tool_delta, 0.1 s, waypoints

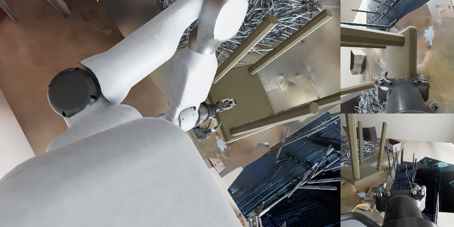R 334 872 -170, 55 58 60, 73 1 -68, 88. L 226 997 207, 65 72 25, -68 70 -24, 88. Camera 1627, 0 98 18, 100 0 0

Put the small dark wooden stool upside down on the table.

L498548508496501501501
